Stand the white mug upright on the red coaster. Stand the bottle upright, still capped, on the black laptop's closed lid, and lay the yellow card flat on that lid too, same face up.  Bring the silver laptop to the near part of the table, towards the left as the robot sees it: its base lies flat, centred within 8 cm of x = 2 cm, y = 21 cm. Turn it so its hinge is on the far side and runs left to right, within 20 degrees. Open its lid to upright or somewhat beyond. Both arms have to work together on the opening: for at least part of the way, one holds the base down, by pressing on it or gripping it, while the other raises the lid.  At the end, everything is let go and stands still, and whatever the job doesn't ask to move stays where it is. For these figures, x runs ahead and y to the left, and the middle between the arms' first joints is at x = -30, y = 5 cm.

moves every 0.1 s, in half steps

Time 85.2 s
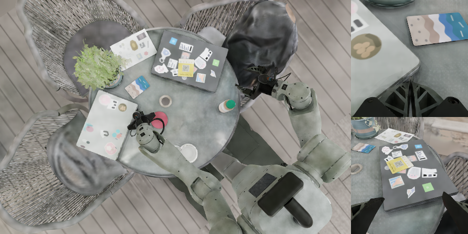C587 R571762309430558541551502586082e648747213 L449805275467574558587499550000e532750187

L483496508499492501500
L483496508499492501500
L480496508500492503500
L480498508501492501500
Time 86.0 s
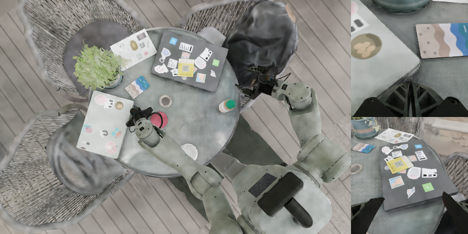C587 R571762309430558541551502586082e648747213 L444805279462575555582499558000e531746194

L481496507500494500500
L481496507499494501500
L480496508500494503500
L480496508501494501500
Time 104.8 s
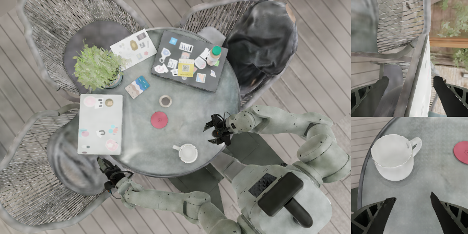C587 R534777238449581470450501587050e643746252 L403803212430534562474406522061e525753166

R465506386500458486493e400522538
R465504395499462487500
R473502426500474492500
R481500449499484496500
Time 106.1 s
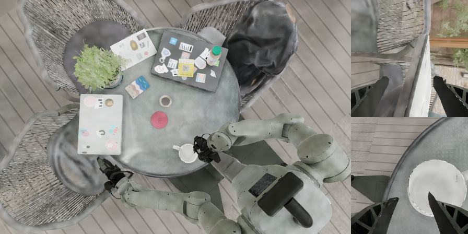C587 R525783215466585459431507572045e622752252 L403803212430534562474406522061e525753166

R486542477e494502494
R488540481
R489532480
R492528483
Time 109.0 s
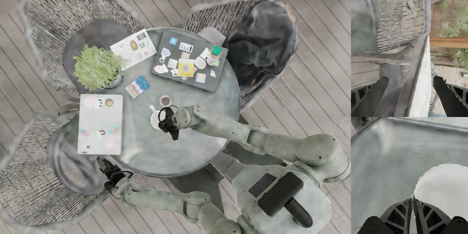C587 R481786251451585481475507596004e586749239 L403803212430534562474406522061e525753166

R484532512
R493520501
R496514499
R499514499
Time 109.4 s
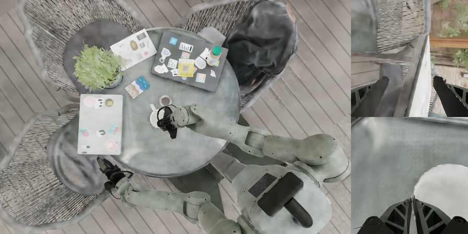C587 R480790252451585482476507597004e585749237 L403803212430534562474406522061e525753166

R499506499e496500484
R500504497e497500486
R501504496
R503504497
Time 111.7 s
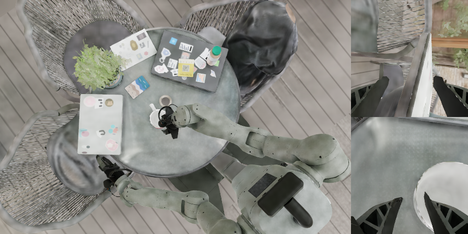C587 R482787252451585480475508597035e587750237 L401805215429535562474406523061e521752168

R545432521 L460502544
R570440533504502507500 L461500546
R590456536503504511500 L462498539
R612476536500506511500 L467500532
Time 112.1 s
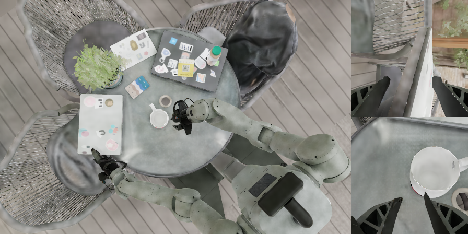C587 R498777258446582482476506597035e600753242 L394806223429535562474406523058e512748171

R618478539500506511500 L470500526
R622482541501506510500 L481496515
R621482542504506510500 L491494505
R621480539501506510500e619492483
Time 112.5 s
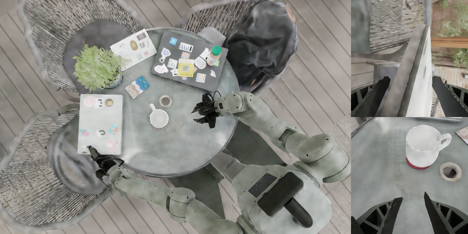C587 R519773265440578484479504598035e621755241 L392806225429534562474406523058e507745172

R622480541501506510500e619482480
R625484546503508509500
R624484542501508510500
R624484542501508510500e594464454
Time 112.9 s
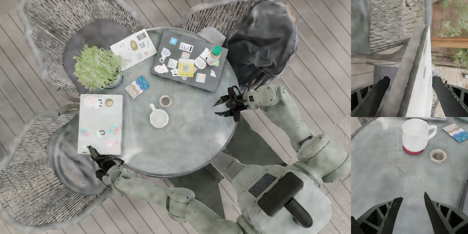C587 R543768272433573485481502598035e642752234 L391806225429535562474406523058e507745172

R625484544501508507500e593458461
R618488542503508506500
R607488539501508507500
R577492528501506504500e549466478
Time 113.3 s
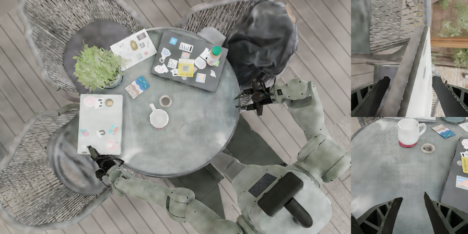C587 R567763280426567489485500599035e656745225 L391806225429535562474406523058e507744172

R553496521e552462494
R530504508
R511504503
hold
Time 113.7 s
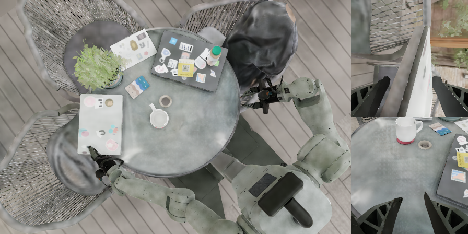C587 R572763282427567490486500599035e661740224 L391806225429535562474406523058e507744172

hold
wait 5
L500500500500500500460
L500500500500500500460
L500498500503500500464
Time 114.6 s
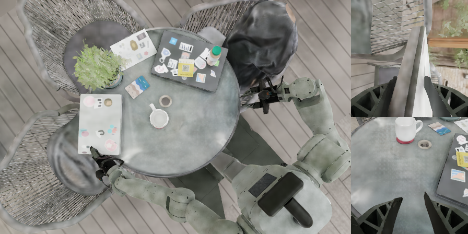C587 R572763282427567490486500599035e661740224 L391806225429535562474406523036e507745172

L500496503503500500471
L501498504500500500474
L501498504500500500474
L501500501500500500475
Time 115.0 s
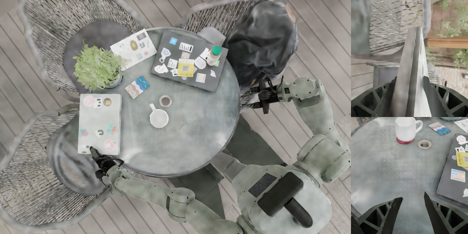C587 R572763282427567490486500599035e661740224 L391805225429534562474406523034e507745172

L509502495503498503490
L514500489504494504490
L520502481504492504476
L522504474504492504477
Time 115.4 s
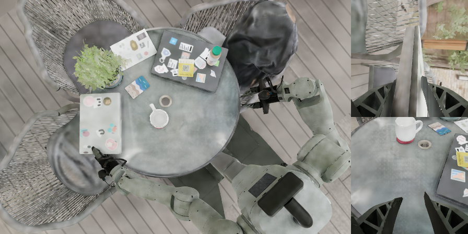C587 R572763282427567490486500599035e661740224 L394804225426529561477404518029e512747173

L522508468501494501479
L526510469499498499481
L535510470496500499482
L540512467496498499483
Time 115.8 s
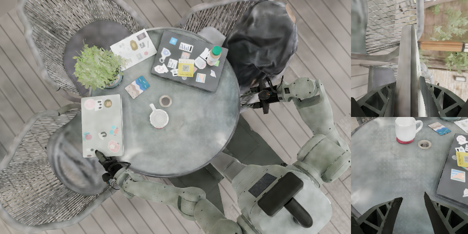C587 R572763282427567490486500599035e661740224 L399803221425528560478404517026e520751171

L547514463497498497483
L556514463
L550516468
L542518474
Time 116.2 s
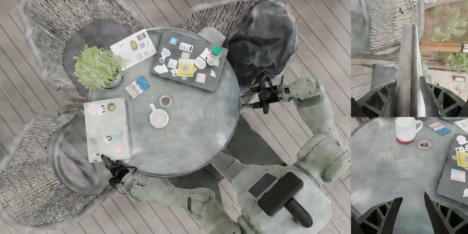C587 R572763282427567490486500599035e661740224 L407802215425527560479404517026e530754170

L526518486
L514518492
L510518496
L510518496
L510518496
L510518496
L510518496
L510518496
L510518496
L510518496
L510518496
L510518496
L510518496
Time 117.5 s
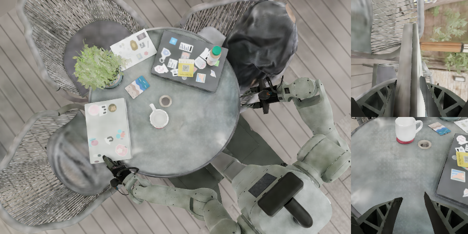C587 R572763282427567490486500599035e661740224 L408802214424527560479404517026e532754170

L510518496497500497535
L510518496497500497535
L509514497500500497526
L507506502500500497507
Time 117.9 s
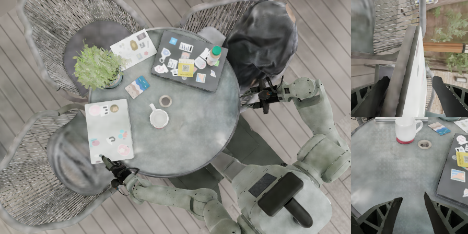C587 R572763282427567490486500599035e661740224 L409804214424529559478404518059e532755169

L507506502
L504506501
L504506501
L489508505500504500500
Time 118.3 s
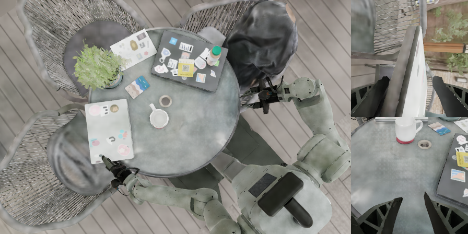C587 R572763282427567490486500599035e661740224 L409804213425529559477404518060e532755170

L474510511499508499500
L500500500500500500500
L500500500500500500500
L501510496
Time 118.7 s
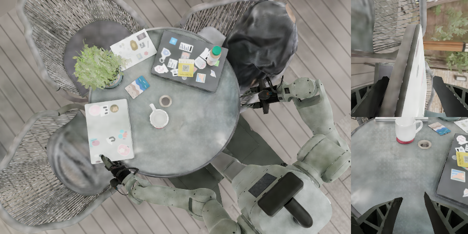C587 R572763282427567490486500599035e661740224 L408804214425529560477404517060e530754170

L499510499
L507516496
L507508496e506502497
L506504497
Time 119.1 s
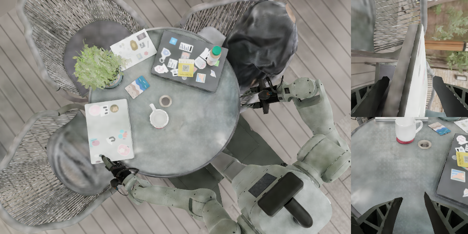C587 R572763282427567490486500599035e661740224 L408804214426529561477404518060e531754169

L504506499
L504504499
L503504500
L503504500
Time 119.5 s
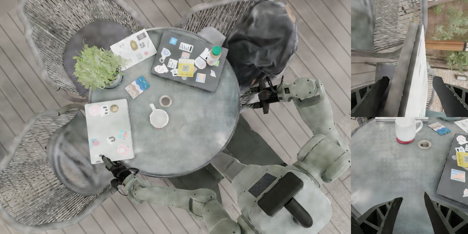C587 R572763282427567490486500599035e661740224 L409804214426529560477404518060e531754169

L503504500
L493504498500500500494
L484504498500500500494
L476500501
L467494504503498506500
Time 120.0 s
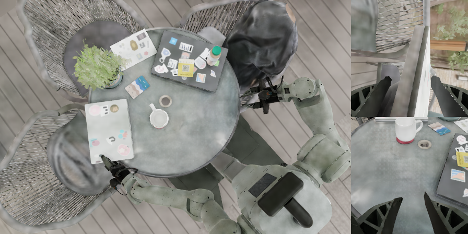C587 R572763282427567490486500599035e661740224 L407806214426530561476405518055e528754169

L456490506505498511500
L450492506508496514500
L452490505508496514500
L456492503507498510500
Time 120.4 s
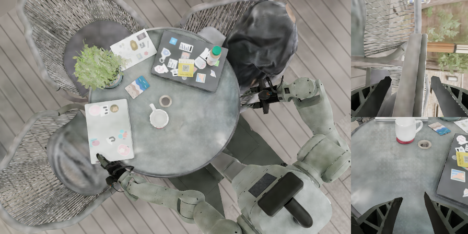C587 R572763282427567490486500599035e661740224 L400807217423520561484402511055e517751168

L470490498503498506500
L482488495
L490490496
L492492494
L492490494
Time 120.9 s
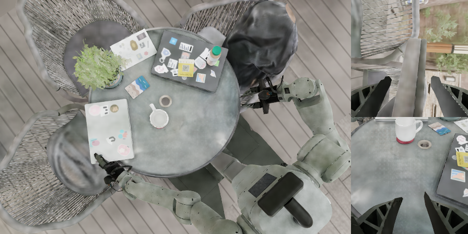C587 R572763282427567490486500599035e661740224 L397806217423518561485402511055e513749168

L492490494
L493494496
L496498496
L497498497
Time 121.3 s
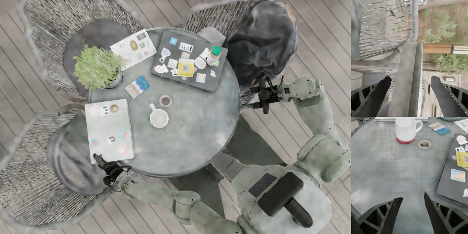C587 R572763282427567490486500599035e661740224 L397805216422518560485402511055e513749168

hold
hold
L500498500500500503460
L500498500500500503460
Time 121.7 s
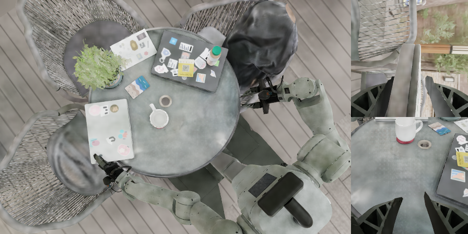C587 R572763282427567490486500599035e661740224 L396805216422517560487401511036e513749168

L504498490503498503467
L506494480506496506478
L508496468505492509479
L508496459505490509480
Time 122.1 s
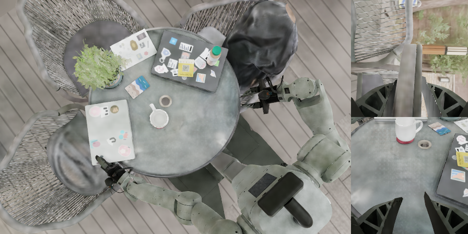C587 R572763282427567490486500599035e661740224 L398804214420512559490401507027e515750167

L511494451505488509481
L515494444504486507482
L524498435503484506484
L531500431501482504485
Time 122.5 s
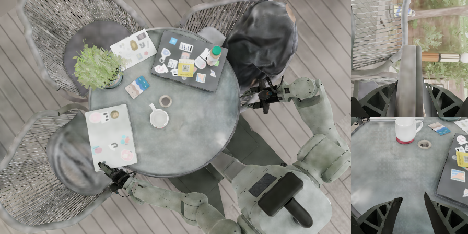C587 R572763282427567490486500599035e661740224 L403803204415507553494400504023e523753166

L537500431501480501485
L541500433500480500490
L546500439500478500490
L549502442500478500490
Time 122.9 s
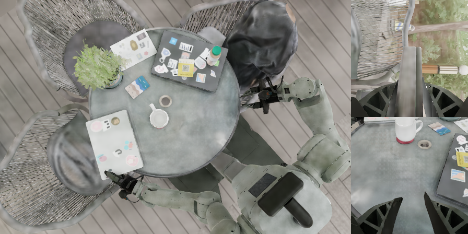C587 R572763282427567490486500599035e661740224 L410803195410507543494400503023e536755166

L553502446500480500490
L555502447499482501490
L559502452500488500490
Re499502499 L537504467e538498494
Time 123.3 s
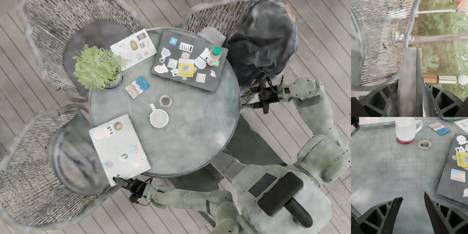C587 R573763282427567490486500599035e661740224 L421803187406507534493400502023e550756167

Re499502499 L515504480e513500485
Re500500500 L502500490e503502480
L524498479
Re500500500 L524498479e522498479
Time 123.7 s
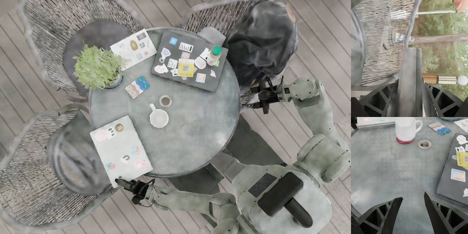C587 R573763282427567490486500599035e661740224 L424803185406507533493400502023e553755164

Re500500500 L513504485e512500478
Re500500500 L502502493e500500477
L526500484
Re500500500 L526500484e522496476
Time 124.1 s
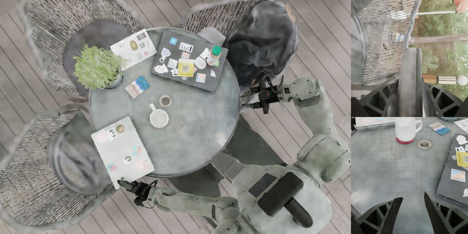C587 R572763282427567490486500599035e661740224 L427803183406507533493400502023e556755161

Re500500500 L514504486e510498473
L527500482
Re500500500 L526500484e522494476
Re500500500 L514504486e509496475
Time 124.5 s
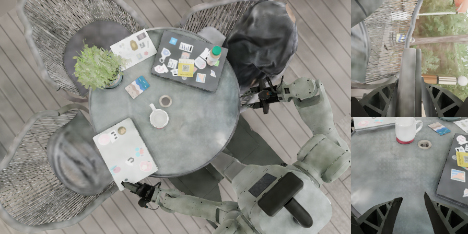C587 R572763282427567490486500599035e661740224 L431803181406507533493400502023e560754156

L526498484
L551498473
L567502469
Re500500500 L540502478e530488474
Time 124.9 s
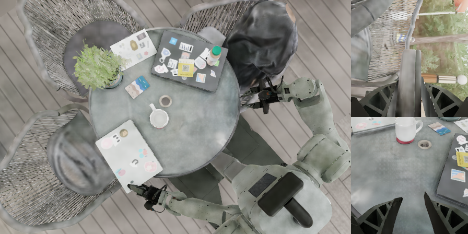C587 R572763282427567490486500599035e661740224 L440803178406507533493400502023e567752153

L540500481
L553496480
L567500474
L568498479
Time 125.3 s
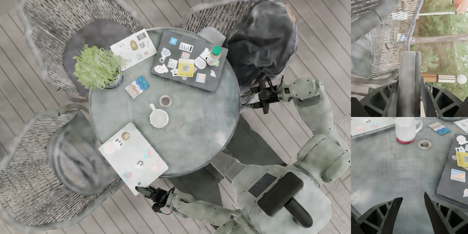C587 R572763282427567490486500599035e661740224 L451803175406507533493400502023e574748149

L568498482e543472470
L570498486e542470465
L571498487
L569498491
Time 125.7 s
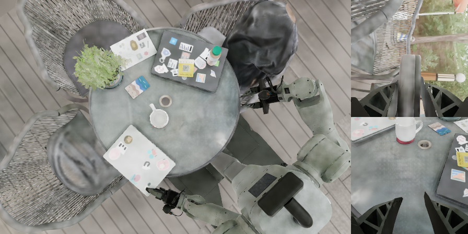C587 R572763282427567490486500599035e661740224 L462803174406507533493400502023e582744146

L568498496
L568498501e530470471
L569498503e525470462
L569498508
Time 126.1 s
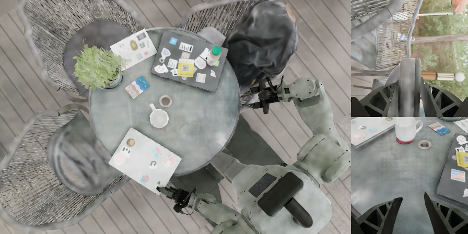C587 R572763282427567490486500599035e661740224 L478803175406507533493400502022e589737142

L568498510
L566498514
L566498517e515476475
L555498514e504482463
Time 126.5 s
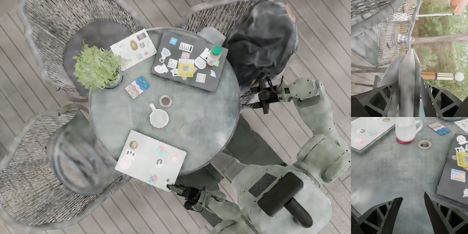C587 R572763282427567490486500599035e661740224 L490803179405507532493400502022e593733141

L548498515
L527498505
L511498500e499498493
L503498497e496500490
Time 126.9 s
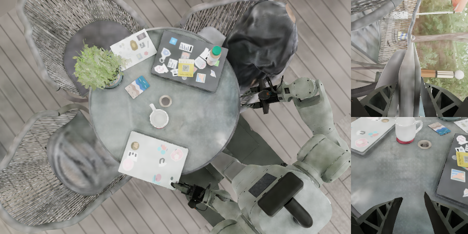C587 R572763282427567490486500599035e661740224 L494803180406507533493400502022e593732138

L503498497
L503498497
L503498497
L501498496
